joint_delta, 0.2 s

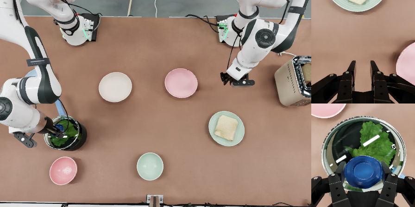R joints 8 28 -2 -97 2 125 37, 669 -458 170, 1 0 -100, -53 -85 0, 61. L joints -16 -10 -5 -149 -1 139 -21, 405 383 176, 0 0 -100, 2 -100 0, 28. Camera 834 9 1055, -33 0 -94, -1 100 0

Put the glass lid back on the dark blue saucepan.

R500503500502500499502460 L500500500500500500500499
